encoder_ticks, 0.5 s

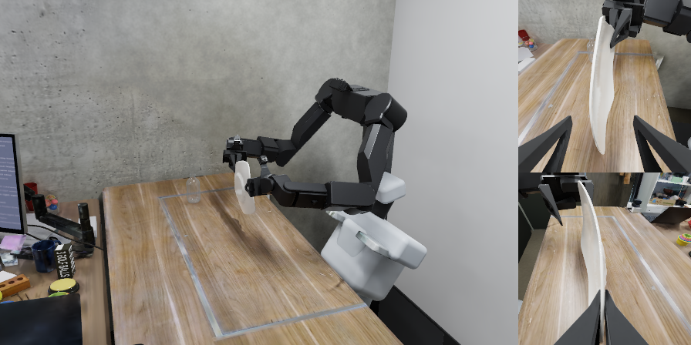R joints -38 15 11 -69 -43 69 50, 519 -64 222, 25 89 -38, 97 -23 9, 3. L joints 40 -27 -21 67 53 -72 -44, 500 132 221, 19 -90 -38, -98 -19 -5, 69. Camera 1015 1635 858, -31 -89 -34, -94 33 0
1616,2216,2177,1266,1557,2838,2614,3,2500,1744,1811,2805,2655,1226,1552,69

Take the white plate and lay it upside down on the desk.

1613,2223,2192,1264,1555,2830,2601,0,2518,1806,1806,2754,2545,1240,1625,67
